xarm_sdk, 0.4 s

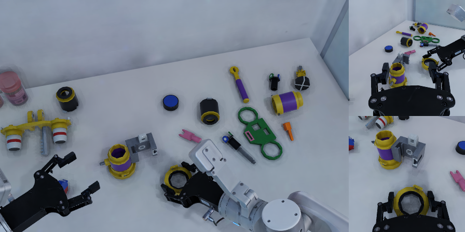R 494 -75 37, 68 53 -50, 61 -79 -2, 60. L 489 105 160, 49 -87 -9, -87 -49 1, 68. Camera 205 -3 744, 53 -12 -84, -21 -98 0
right.set_servo_cartesian([494.2, -75.1, 37.1, -178.1, -60.1, 35.7])
right.set_gripper_position(723)
left.set_servo_cartesian([489.4, 105.3, 159.6, 171.8, -85.1, -52.5])
left.set_gripper_position(826)

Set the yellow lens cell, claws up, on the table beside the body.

right.set_servo_cartesian([493.1, -74.5, 24.8, -179.6, -60.1, 37.5])
right.set_gripper_position(232)
left.set_gripper_position(830)
